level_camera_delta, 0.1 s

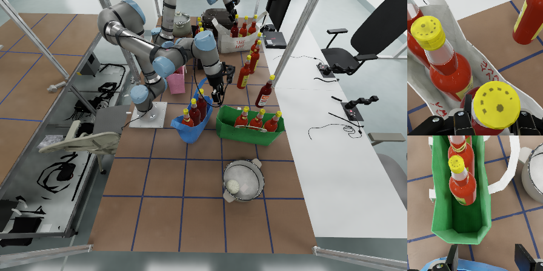R 97 635 595, 29 95 -8, -26 0 -97, 66. L 306 760 1651, 51 83 -24, -44 1 -90, 37. Camera 1007, 1 86 50, 100 -1 0

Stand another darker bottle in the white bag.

R500500500500500500501 L500509500500500500463
